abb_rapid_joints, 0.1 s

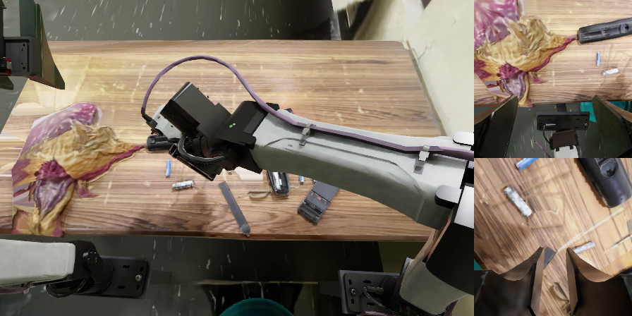R joints 60 111 87 -32 1 -6, 236 95 92, 29 47 -83, 90 -42 7, 25. L joints 11 86 109 -86 6 9, 278 355 295, 46 -2 -89, 1 -100 3, 87. Camera 8 0 594, 44 5 -90, 6 -100 -2
T_ROB_R: MoveAbsJ [60.4,111.3,87.1,-32.4,1.0,-5.9], vmax, fine, tool0;
T_ROB_R: g_MoveTo 24.9;
T_ROB_L: MoveAbsJ [11.5,86.1,109.1,-86.5,6.4,9.2], vmax, fine, tool0;
T_ROB_L: g_MoveTo 87.0;

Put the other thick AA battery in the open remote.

T_ROB_R: MoveAbsJ [62.3,122.3,104.9,-44.9,-8.9,-23.4], vmax, fine, tool0;
T_ROB_R: g_MoveTo 25.2;
